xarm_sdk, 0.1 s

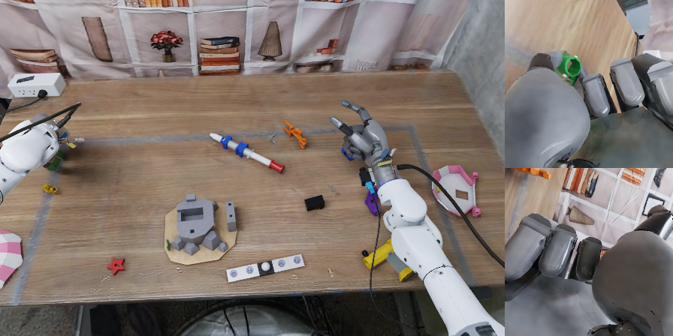R 659 -265 170, 52 85 10, -80 44 41, 95, tips -60 -111 232, -64 -227 231, -14 -138 140, 5 -143 133, 21 -150 124. L 681 503 50, -7 70 -71, 100 10 0, 23, tips -64 152 219, -64 184 220, -32 150 130, -10 154 129, 2 168 110. Camera 34 -9 875, 57 -4 -82, -7 -100 0
right.set_servo_cartesian([659.0, -264.7, 170.0, 76.8, 65.0, 136.3])
right.set_gripper_position(850)
right.move_thumb(-60.4, -111.4, 232.2)
right.move_index(-63.6, -227.1, 230.8)
right.move_middle(-14.1, -137.9, 139.7)
right.move_ring(5.0, -143.1, 133.0)
right.move_little(20.5, -149.8, 123.6)
left.set_servo_cartesian([681.1, 503.1, 49.7, -179.6, -45.1, 95.3])
left.set_gripper_position(207)
left.move_thumb(-63.7, 151.9, 219.3)
left.move_index(-63.9, 184.3, 219.8)
left.move_middle(-32.2, 149.7, 130.0)
left.move_ring(-9.6, 153.8, 128.5)
left.move_little(2.5, 167.8, 110.4)

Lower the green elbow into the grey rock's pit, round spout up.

left.set_servo_cartesian([681.9, 501.7, 50.9, -179.8, -45.1, 95.4])
left.set_gripper_position(132)
